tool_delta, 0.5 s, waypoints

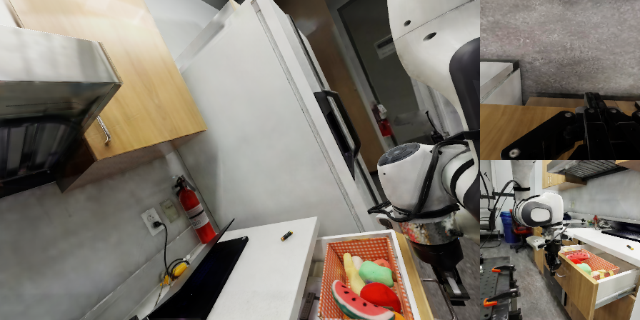R 266 491 386, 1 100 4, -50 5 -87, 0. Camera 378, -4 8 100, 90 44 0

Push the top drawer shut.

R332496507500486504500
